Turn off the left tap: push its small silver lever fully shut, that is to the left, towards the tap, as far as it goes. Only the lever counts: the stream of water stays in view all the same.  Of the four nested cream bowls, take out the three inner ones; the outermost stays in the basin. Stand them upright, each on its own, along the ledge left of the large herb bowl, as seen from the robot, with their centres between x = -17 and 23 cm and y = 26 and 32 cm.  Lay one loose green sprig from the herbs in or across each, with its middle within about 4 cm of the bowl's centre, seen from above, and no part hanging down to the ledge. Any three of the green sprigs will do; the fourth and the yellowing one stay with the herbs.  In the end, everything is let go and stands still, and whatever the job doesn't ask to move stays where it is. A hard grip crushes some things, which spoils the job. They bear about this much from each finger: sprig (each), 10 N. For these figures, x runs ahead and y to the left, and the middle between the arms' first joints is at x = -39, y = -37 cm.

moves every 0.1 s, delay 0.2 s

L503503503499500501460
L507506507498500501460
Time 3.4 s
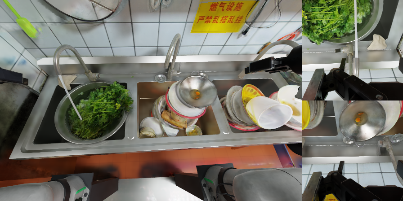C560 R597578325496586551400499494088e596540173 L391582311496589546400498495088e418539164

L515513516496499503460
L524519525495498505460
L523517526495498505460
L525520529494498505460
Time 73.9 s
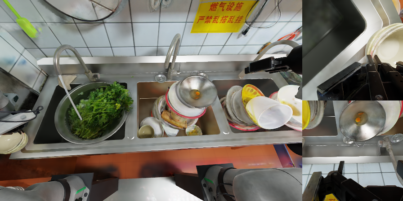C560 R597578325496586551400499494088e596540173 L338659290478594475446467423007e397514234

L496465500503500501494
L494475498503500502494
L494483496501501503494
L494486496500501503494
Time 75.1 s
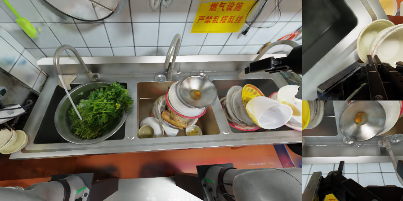C560 R597578325496586551400499494088e596540173 L337647290478595478445469422007e395514219

L500503500
L499502501
L498502501
L498502501
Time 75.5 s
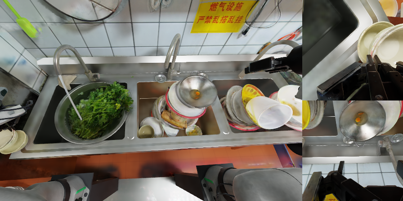C560 R597578325496586551400499494088e596540173 L338647290478595478445469422007e394514219

L498502501
L498502501
L498502501
L498502501
L498501501
L498501502
L498500501
L499499501
L499499501
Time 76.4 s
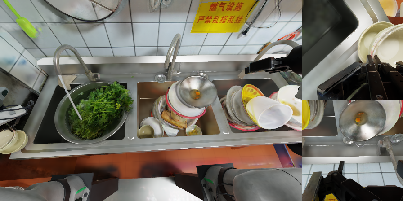C560 R597578325496586551400499494088e596540173 L338648290478595478445469422006e395514220

L499498501
L499498501
hold
hold
hold
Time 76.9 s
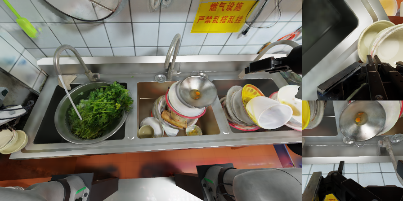C560 R597578325496586551400499494088e596540173 L338648290477595478446469422006e395514220

hold
L501500506
L500500512500501500494
L499500527501503499494
L499500540502504499494
L500502538501504498494
L498503542500505498494
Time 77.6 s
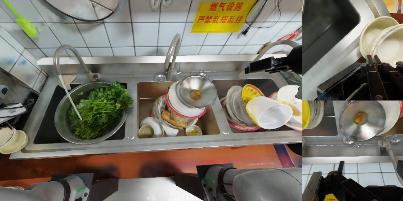C560 R597578325496586551400499494088e596540173 L337647294476595479445470422006e395514222

L497504544500506498494
L496503542501506498494
L495510540501506498494
L495517537500505498494
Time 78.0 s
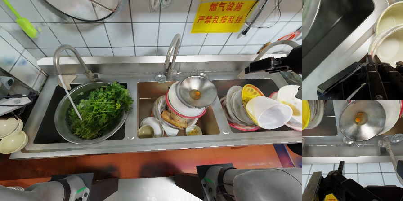C560 R597578325496586551400499494088e596540173 L338647307476596483441472424006e398514234

L496516526500503499494
L495521519
L496523514
L498524512
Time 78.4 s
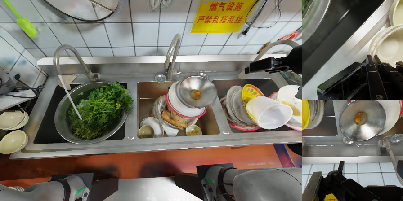C560 R597578325496586551400499494088e596540173 L337651316476596484439472426006e401516247

L497520509
L496517507
L495514505
L495512504
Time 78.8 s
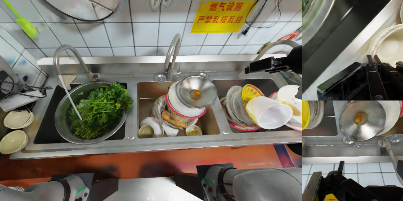C560 R597578325496586551400499494088e596540173 L338657319475595483438471427006e404518255

L495511503
L495508503
L496508502
L496509502
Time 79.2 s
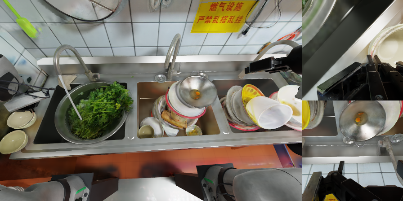C560 R597578325496586551400499494088e596540173 L337660319475595483438471427006e405520259

L496509502
L496507501
L496504501
L496502501
